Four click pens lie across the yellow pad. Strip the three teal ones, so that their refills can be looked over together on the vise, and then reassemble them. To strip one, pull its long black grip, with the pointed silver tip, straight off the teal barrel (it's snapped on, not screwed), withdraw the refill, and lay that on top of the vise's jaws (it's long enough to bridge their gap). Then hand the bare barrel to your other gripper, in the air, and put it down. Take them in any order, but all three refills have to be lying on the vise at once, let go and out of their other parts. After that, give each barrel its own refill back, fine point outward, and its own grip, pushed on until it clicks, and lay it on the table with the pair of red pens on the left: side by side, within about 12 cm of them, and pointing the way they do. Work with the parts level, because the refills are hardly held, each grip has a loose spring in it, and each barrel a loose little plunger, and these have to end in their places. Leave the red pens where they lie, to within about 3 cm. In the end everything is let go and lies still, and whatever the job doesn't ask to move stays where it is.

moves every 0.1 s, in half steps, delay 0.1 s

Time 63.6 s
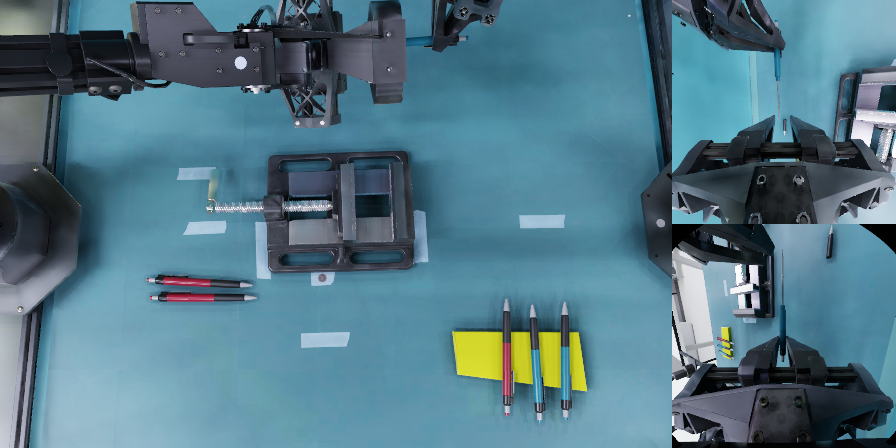C576 R526670346469582451498550586009 L497665342533582547503549413024

L504494505
hold
hold
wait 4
L503506506
L506514510
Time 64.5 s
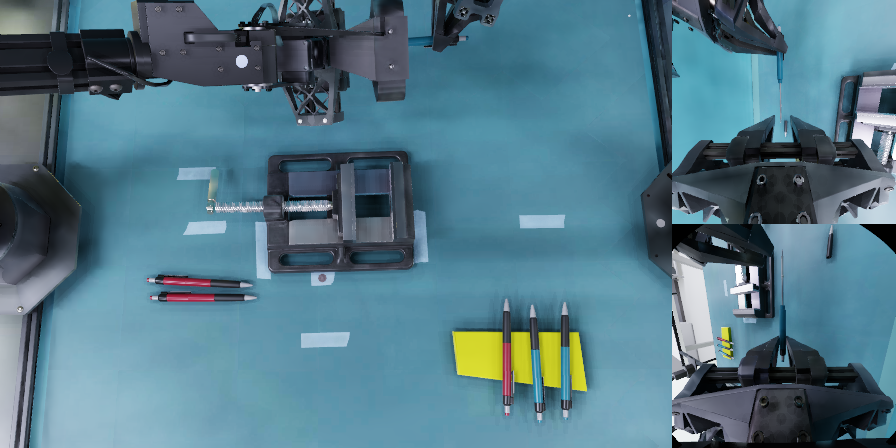C576 R526670346469582451498550586009 L498665342534581548504549413024

L512524520
L515532523499498502500
L514530521
L510524519
L507512513
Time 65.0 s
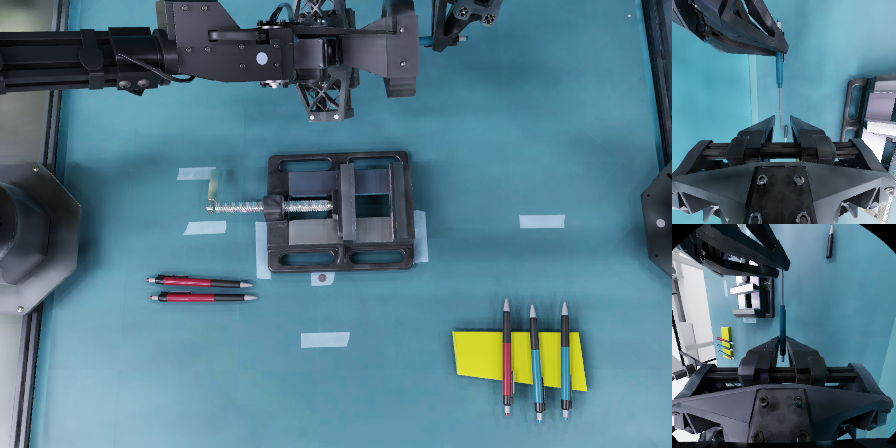C576 R526670346469582451498551586009 L500671346533582547503549413024

L503502508
L501498503
hold
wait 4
L499500502500500500476
L499500502500500500476
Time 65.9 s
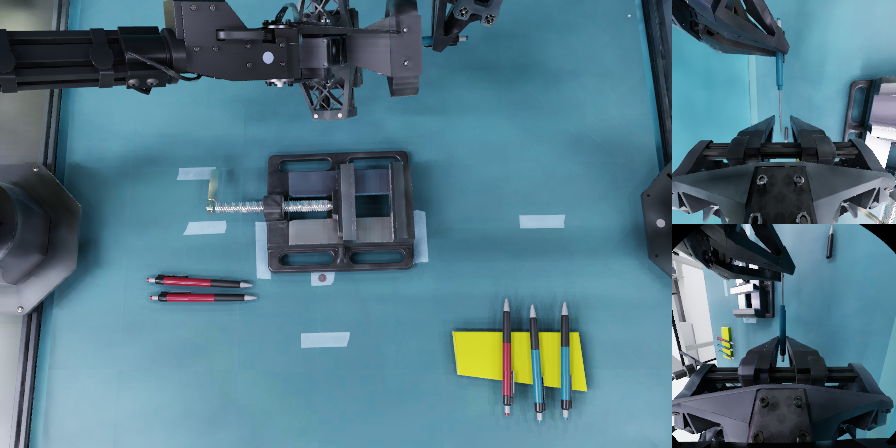C576 R526670346469582451498551586009 L501672346533582548504549413011

L498500504500500500489
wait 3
L496498498
L491500500
L482498500
L471500499
L463496497
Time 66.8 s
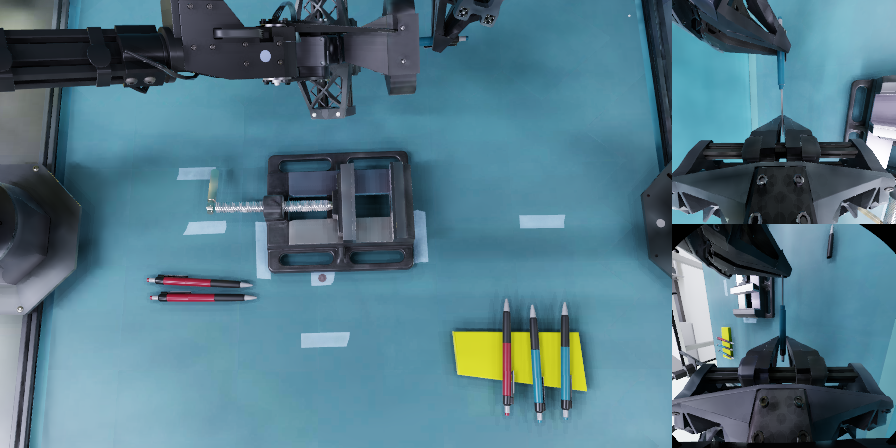C576 R526670346469582451498551586009 L499672347533582547504549413000

L461498498
L459498497
L459498497
L463498497
L468500497
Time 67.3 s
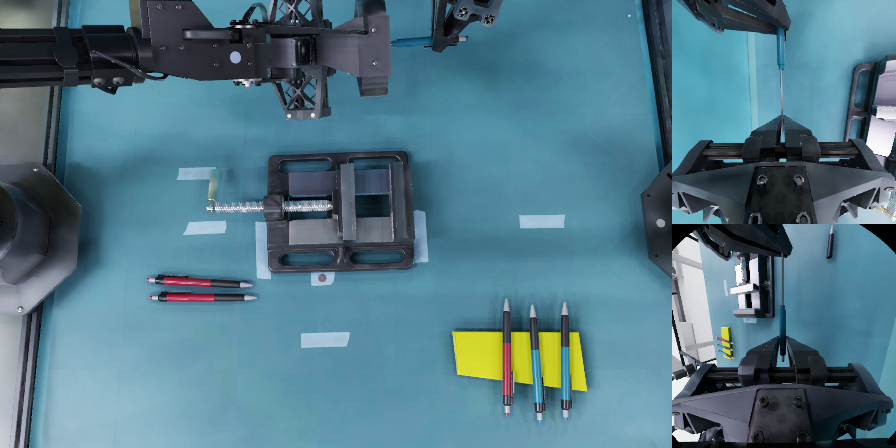C576 R526670346469582451498551586009 L492672346533582547503549413000

L479502489497498501500
L490502479494498499500
L507504452482500500500
L519508429475502501500
L522502431478504500500
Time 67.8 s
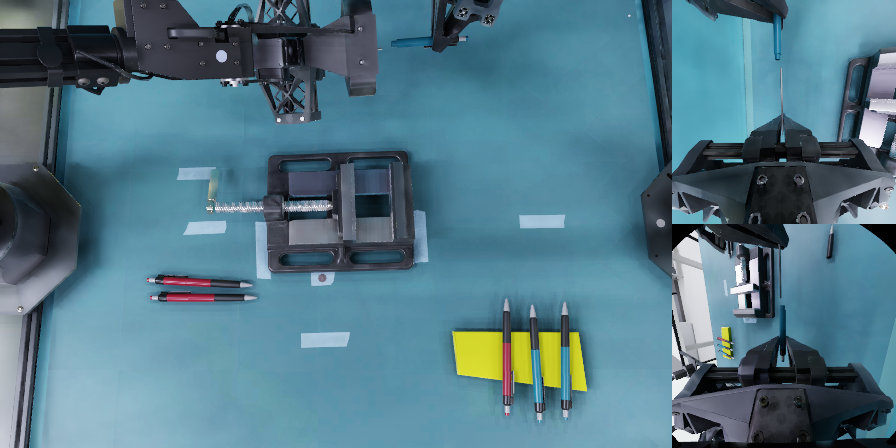C576 R526670346469582451498551586009 L491673342532585541505542409000

L531502423476504499500
L534504421473504500500
L535508419473504500500
L534514412470504500500
L533516414470504502500
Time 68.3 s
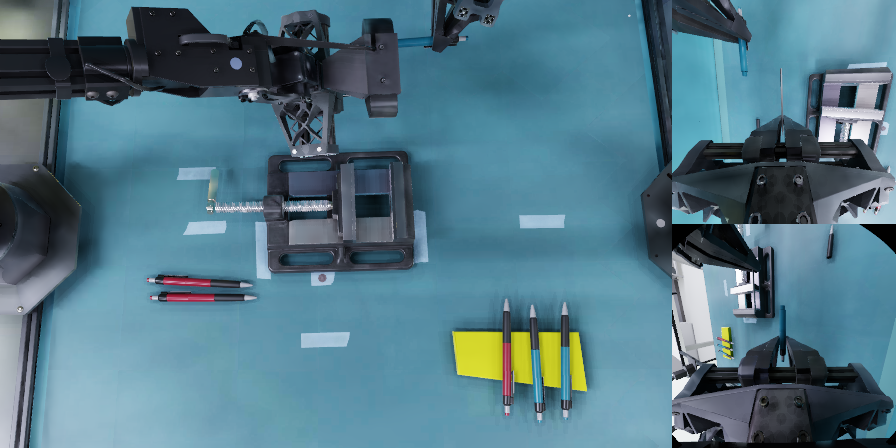C576 R526670346469582451498551586009 L497673327534591524505523403000

L532514420472504501500
L521512441481504502500
L517516450486504502500
L517518455486504502500
L516522456487504503500
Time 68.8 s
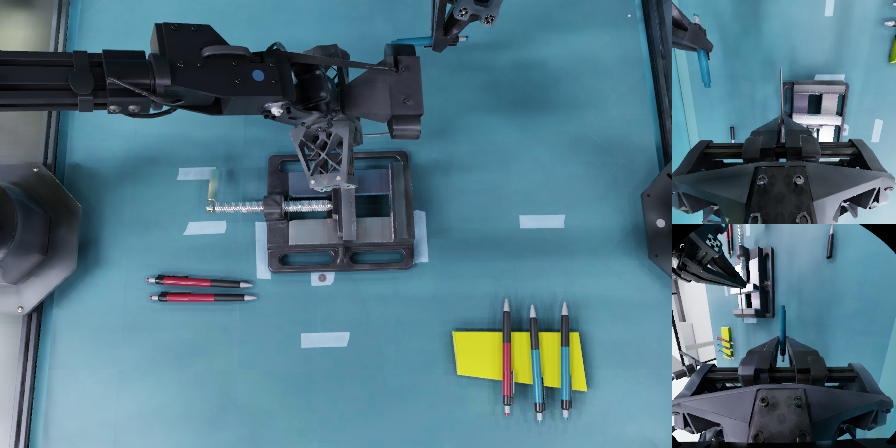C576 R526670346469582451498551586009 L502675316535593509504508400000

L515518458488504501500
L512516463490504502500
L509514466492506503500
L508510472495506502500
L508510475496504500500
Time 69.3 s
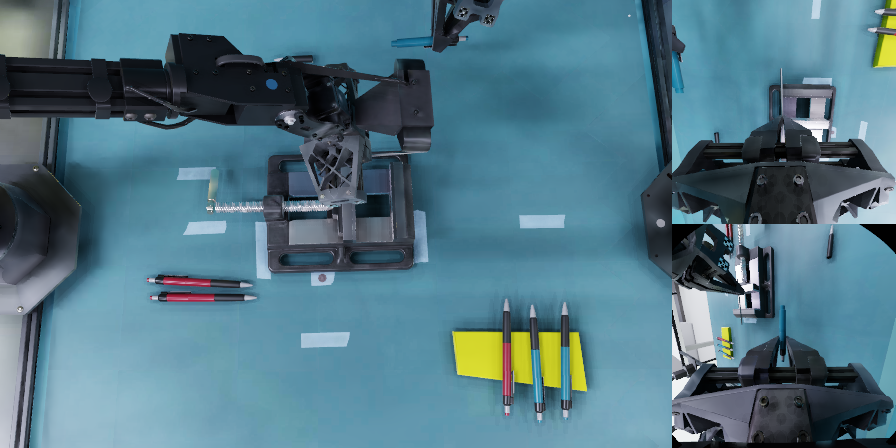C576 R526670346469582451498551586009 L504677311534594503504502400000

L506516476495504502500
L508516475496504500500
L507512479
L505508482
L501504485
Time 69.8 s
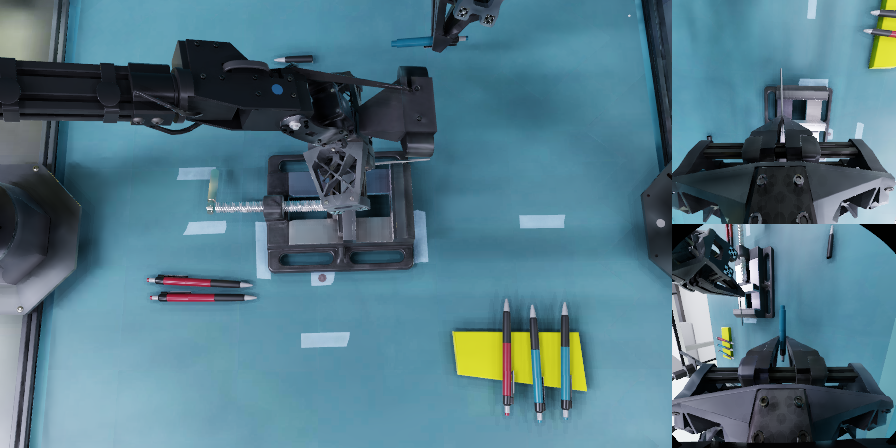C576 R526670346469582451498551586009 L505679310535594501504500400000

L501506485
L500506487
L500506487
L500506487
L499504493
L500502496
hold
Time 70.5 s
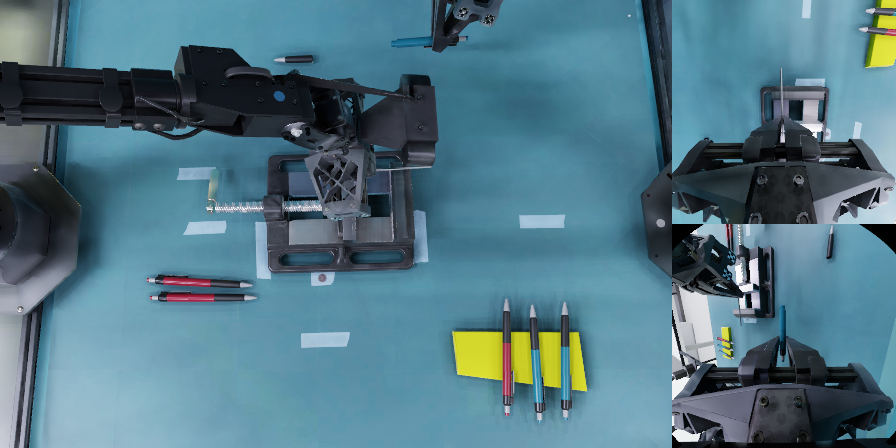C576 R526670346469582451498551586009 L505679308535594500502500400000

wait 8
L500508500
L497516496499502502500
L495528497
L495536497500504500500
L496534498
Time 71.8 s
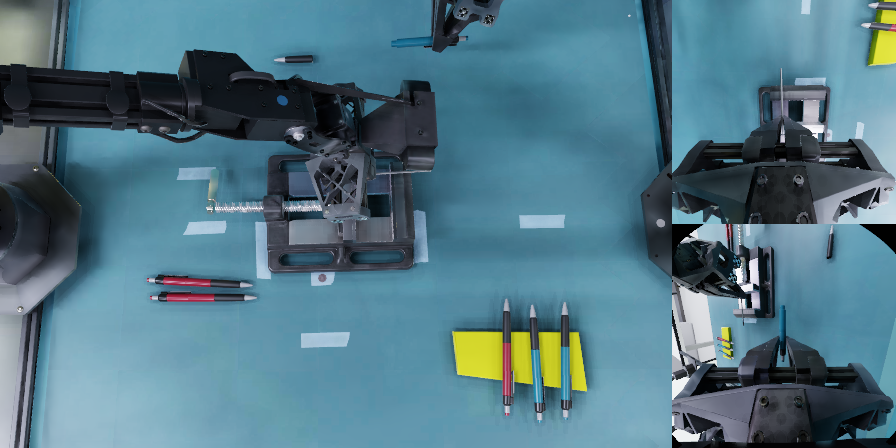C576 R526670346469582451498551586009 L505684307534594500501499400000

L496528498
L496518498
L498508499
L496504498
L496502500
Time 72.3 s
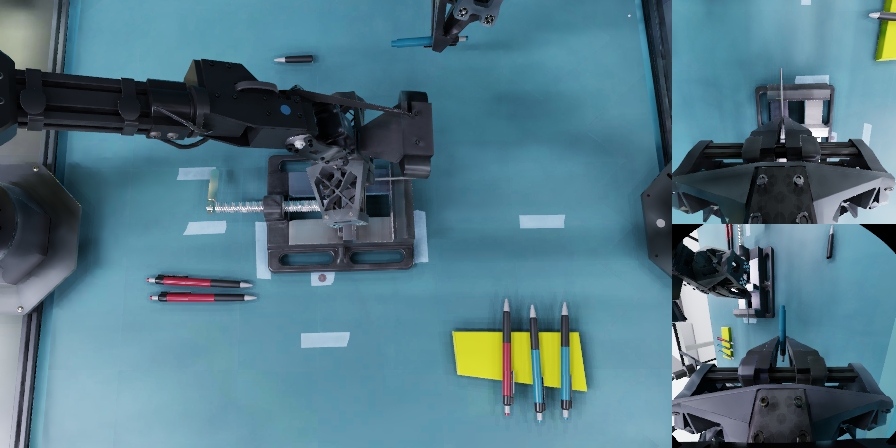C576 R526670346469582451498550586009 L505687307535594500500500400000

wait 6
L497502501499500502518
L497500501499500502518
L500498500500500500513
hold
hold
hold
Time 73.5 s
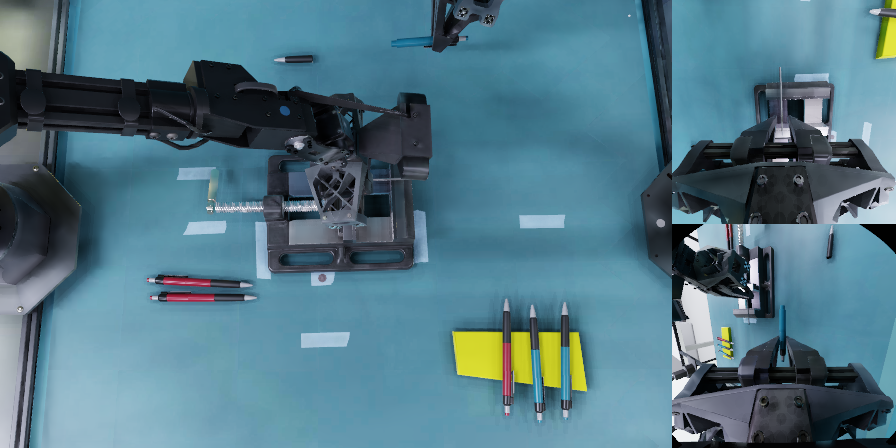C576 R526670346469582451498550586009 L504687307534594499500499400018

L503498504
L502482501
L504468502
L505436512505498498500
L511408526511498497500
L524394553523498494509
L532394582535496493509
L534414592539494495505
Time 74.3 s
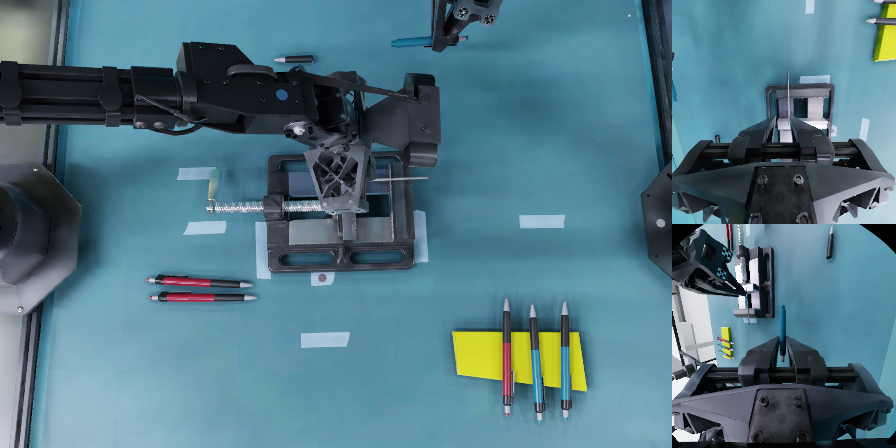C576 R526670346469582451498550586009 L506675313532594510499511401026

L529432596539494495500
L527450584532496494500
L524466580530496498500
L522470575529494497500
L521472567526494498500
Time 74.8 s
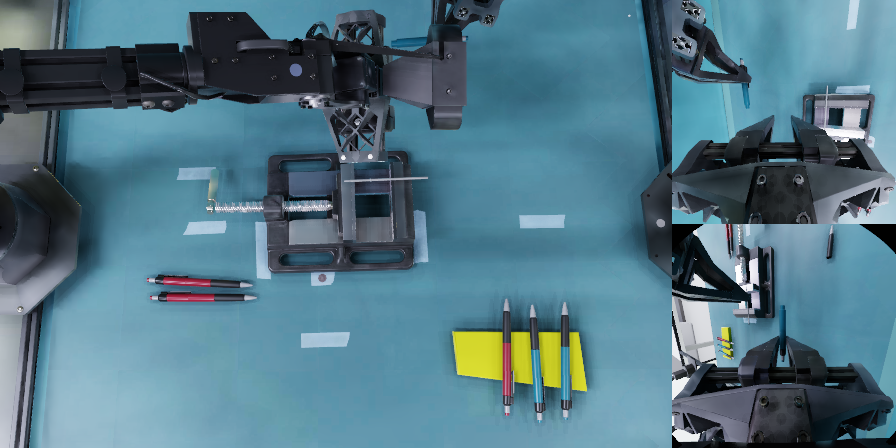C576 R526670346469582451498550586009 L510666329533589533501535406026

L518476557522496498500
L515480549515496497500
L514484543513496496500
L512486538511494497500
L512486533509496496500
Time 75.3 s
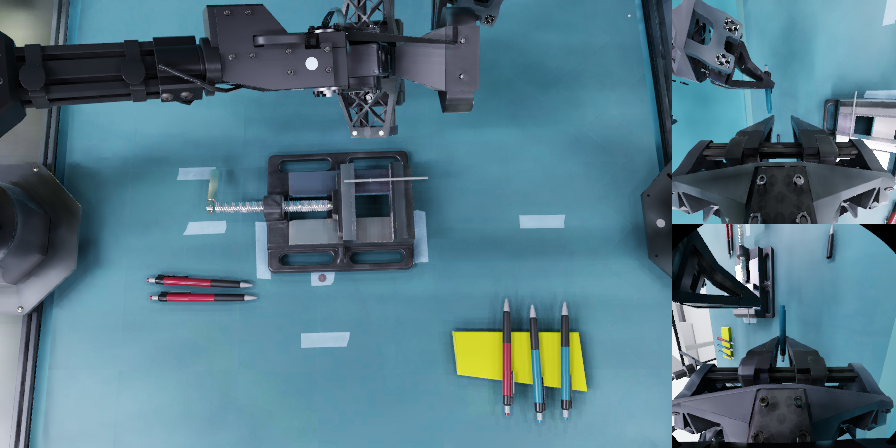C576 R526670346469582451498551586009 L513664337532584543501545411026

L511488531509496496500
L510486528507496495500
L510492528505496496500
L512494524503496495500
L510492521503496495500
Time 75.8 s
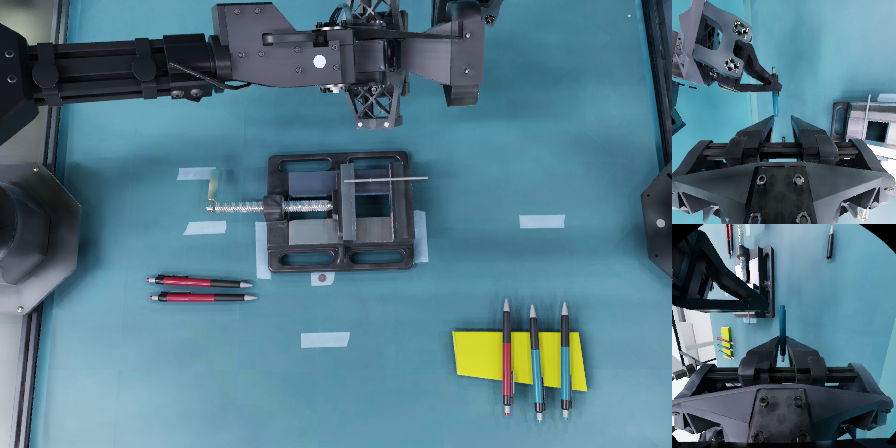C576 R526670346469582451498551586009 L514665341532583546501548413026

L508488515503496495500
L507488513503496495500
L507486513503496495500
L506486510
L506488510
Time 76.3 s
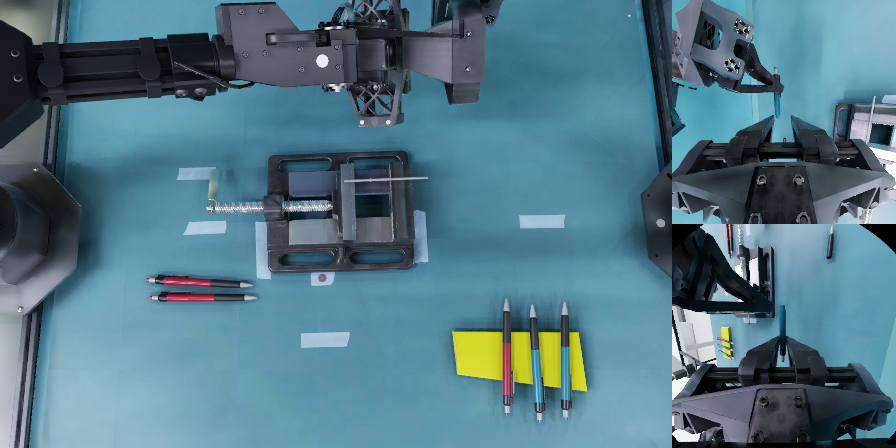C576 R526670346469582451498551586009 L514665341532582547502549413026

L503492511
L503494508
L503494504
hold
hold
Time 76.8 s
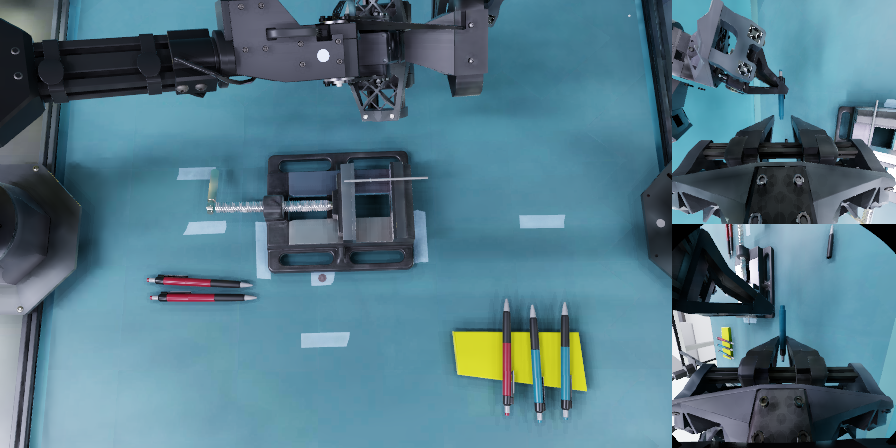C576 R526670346469582451498551586009 L515664343533581548504550413026

hold
L502508505
L504514509
L508526515
L512532520
L510530519
L510524516
L505512507
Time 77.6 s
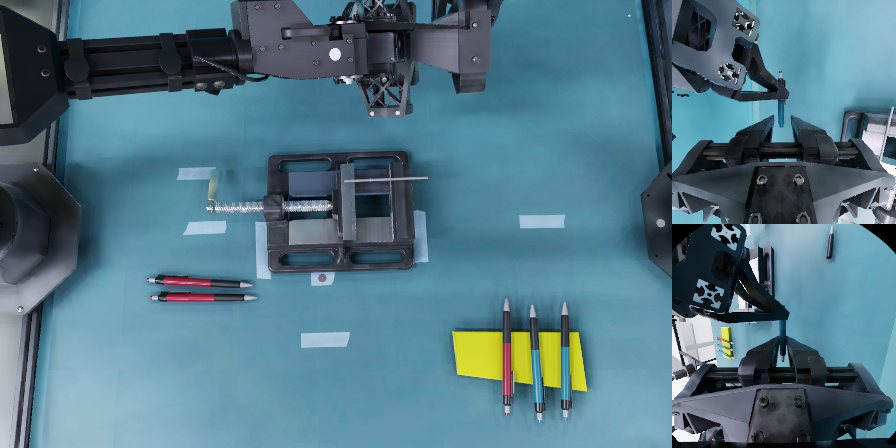C576 R526670346469582451498551586009 L517670346533581548504550413026

L504504502
hold
hold
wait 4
L500500500500500500473
L500500500498500499474
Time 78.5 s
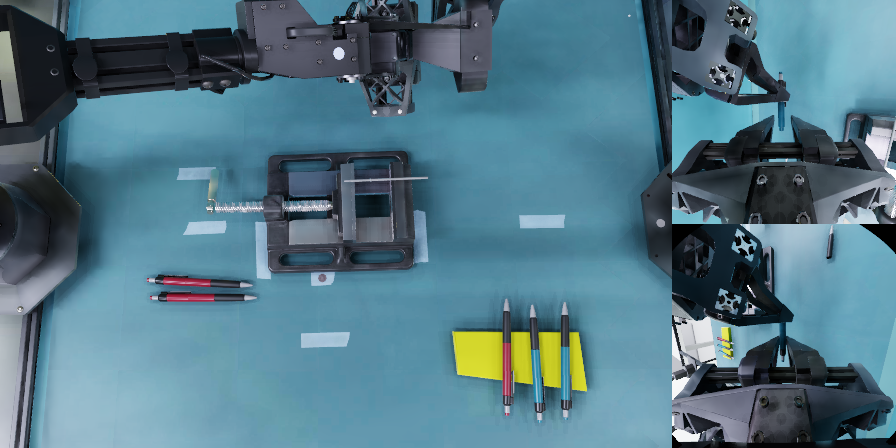C576 R526670346469582451498550586009 L517670347533581548504550413020

L501498498498500499487
L499502497497500501493
L499500497499500502493
L499502497499500502493
R498500499500500500519
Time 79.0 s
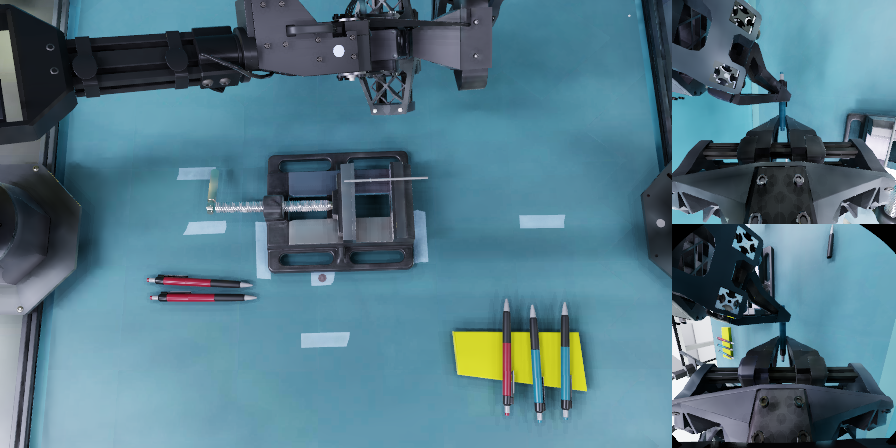C576 R526669346469582451498551586009 L517670347533581548504549413008

R500500500500502500519
R500500500500502500515
hold
hold
hold
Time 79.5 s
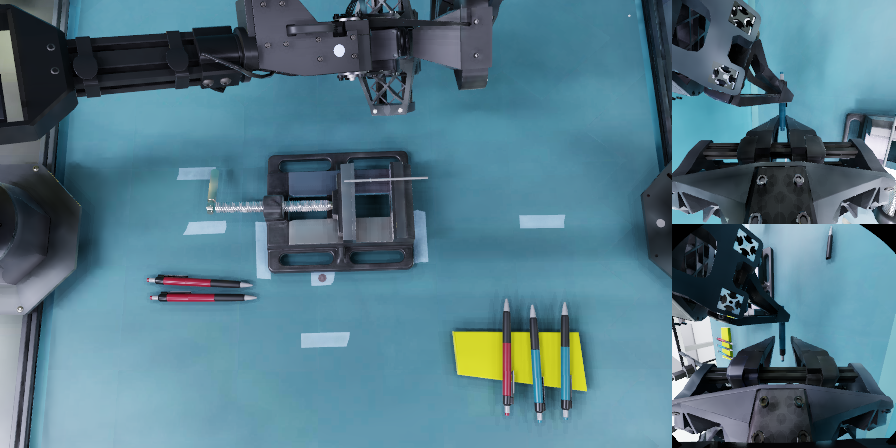C576 R526670346469582452498550586026 L517670347532582548505549413008

hold
R504494502
R505488507
R522476514
R536464521
R560462524 L498508504496500500493
R574470518 L495522506488500501493
R583484509 L494542515474500498493
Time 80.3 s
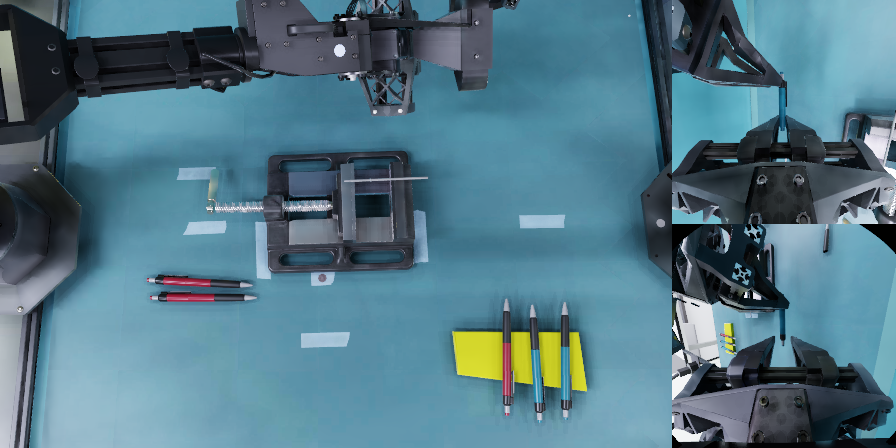C576 R535664349468582452499551586026 L518672346533583545503547412008

R584492503 L489560530463500497493
R565498500 L482572543456498498493
R548500498 L482574543452496498493
R527500496 L486574536450496497493
R513500496 L489570530450498497493
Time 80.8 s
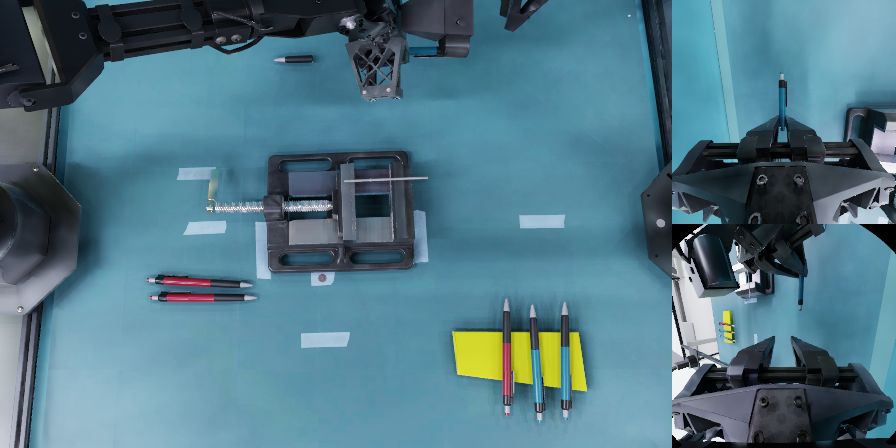C576 R548663350468582452499550586026 L515687352533593517500518402008

R504500497 L491554522462498499493
L494534517472496497493
L499516506486496497493
L502504501492498498493
hold
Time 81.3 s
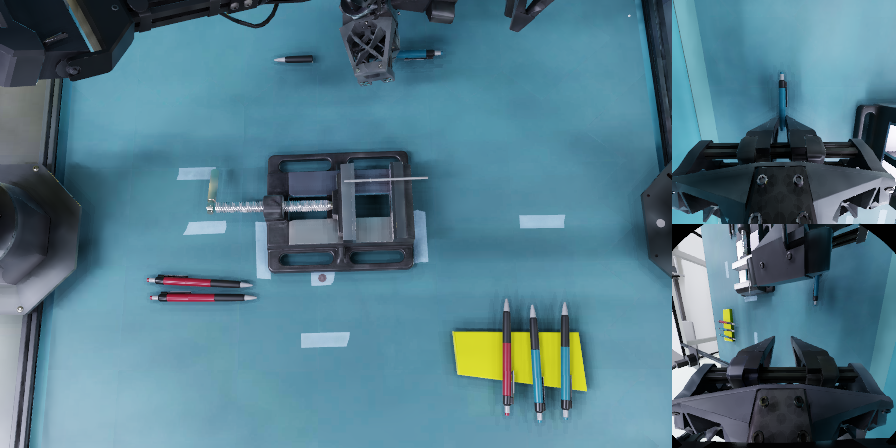C576 R548663350468582452499550586026 L514695356533594500500500400008

hold
L499496502
L498496504
L499496502
L498498504
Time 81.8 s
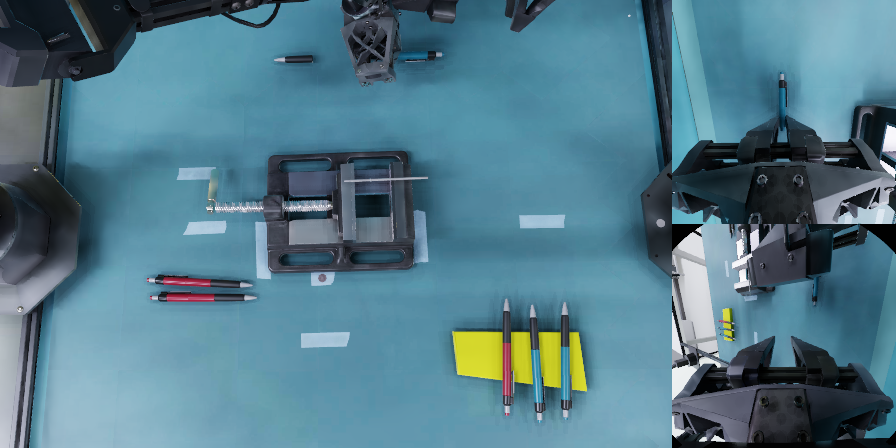C576 R548663350468582452498550586026 L514695355533594499500499400008

L497498505
L496498503
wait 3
L499504497
L500506500
L501508498
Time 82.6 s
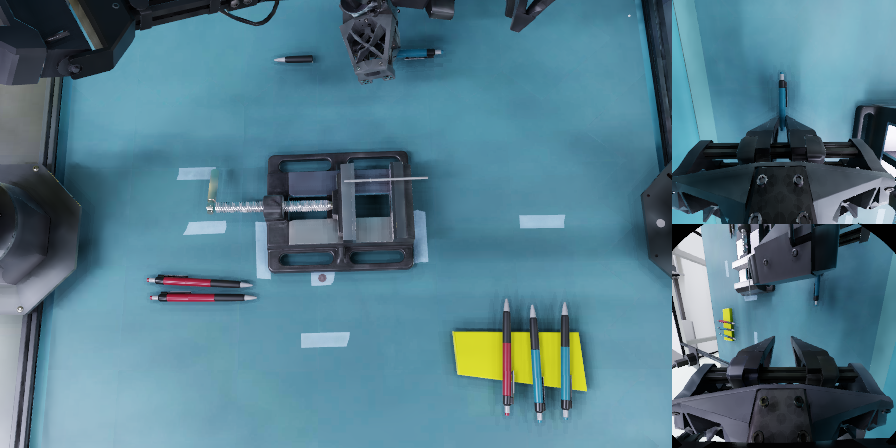C576 R548663350469582452498550586026 L514695356534594499501499400008

L502514496
L499516497
L497520496
L497524494
L496526495
